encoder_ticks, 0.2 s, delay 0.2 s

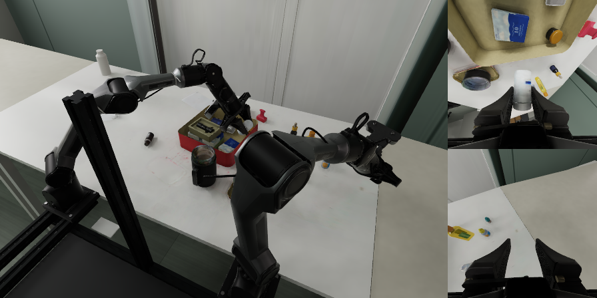R joints -29 84 -53 1 20 -1, 347 -492 174, 62 -34 -71, -49 -87 0, 49. L joints -40 131 -124 -22 60 -114, 411 -107 143, 17 -52 -84, 96 -10 26, 32. Camera -285 -358 703, 67 32 -67, 43 -90 0
1722,3000,1442,2059,2275,2035,49,1589,3541,633,1800,2734,754,32

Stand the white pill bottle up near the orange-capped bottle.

1722,3000,1442,2059,2275,2035,49,1525,3712,503,1528,2568,746,0
